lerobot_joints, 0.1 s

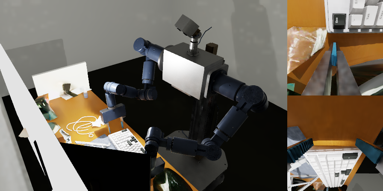R joints 126 -117 87 88 -11 -121 -71, 442 -269 36, 3 20 -98, -99 13 -1, 92. L joints -134 -96 145 -63 -36 91 47, 564 186 33, -1 -10 -99, -99 14 0, 0. Torso joints 552. Base. Head -22 51. Camera 1094 778 1141, -54 -63 -56, -76 65 0
{"right_j1.pos": 125.6, "right_j2.pos": -117.0, "right_j3.pos": 87.4, "right_j4.pos": 87.7, "right_j5.pos": -11.1, "right_j6.pos": -121.2, "right_j7.pos": -71.0, "right_grip.pos": 100, "left_j1.pos": -134.1, "left_j2.pos": -95.7, "left_j3.pos": 144.9, "left_j4.pos": -62.9, "left_j5.pos": -36.3, "left_j6.pos": 90.7, "left_j7.pos": 47.5, "left_grip.pos": 0, "t1.pos": 551.6, "forward.pos": 0.0, "left.pos": 0.0, "turn_left.pos": 0.0, "pan.pos": -21.9, "tilt.pos": 51.4}

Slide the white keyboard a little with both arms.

{"right_j1.pos": 124.5, "right_j2.pos": -115.0, "right_j3.pos": 83.9, "right_j4.pos": 87.1, "right_j5.pos": -7.1, "right_j6.pos": -120.0, "right_j7.pos": -67.5, "right_grip.pos": 99, "left_j1.pos": -133.7, "left_j2.pos": -96.8, "left_j3.pos": 145.2, "left_j4.pos": -61.5, "left_j5.pos": -35.8, "left_j6.pos": 89.8, "left_j7.pos": 47.5, "left_grip.pos": 0, "t1.pos": 551.6, "forward.pos": 0.0, "left.pos": -0.1, "turn_left.pos": 0.0, "pan.pos": -21.9, "tilt.pos": 51.4}
